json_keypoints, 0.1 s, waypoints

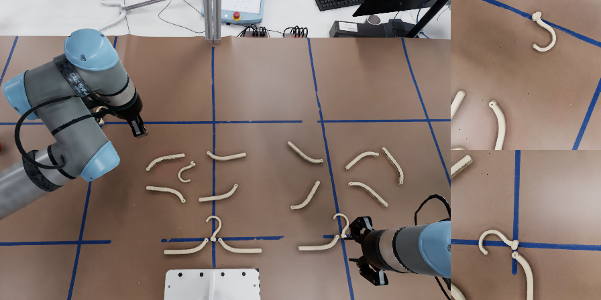R 167 -352 147, -1 0 -100, -100 -3 1, 46. L 514 198 145, 0 0 -100, 93 37 0, 39. Camera 190 -22 798, 36 -3 -93, -3 -100 2
{"right": {"points": [167.6, -351.6, 267.1, 199.7, -350.8, 146.9, 134.2, -352.6, 147.3]}, "left": {"points": [514.4, 197.1, 264.8, 541.4, 208.7, 144.8, 486.5, 186.8, 144.9]}}

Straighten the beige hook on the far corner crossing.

{"right": {"points": [167.7, -355.2, 276.3, 199.6, -354.5, 156.1, 134.3, -356.1, 156.5]}, "left": {"points": [529.6, 231.2, 259.6, 557.9, 237.6, 139.5, 500.6, 226.2, 139.6]}}
